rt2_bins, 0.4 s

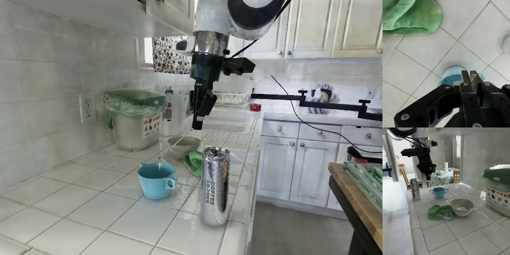R 549 101 180, 11 8 -99, -59 81 0, 4. Camera 405 607 301, 29 -93 -24, -95 -31 2

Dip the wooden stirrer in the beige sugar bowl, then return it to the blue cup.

0 137 134 99 128 128 128 255
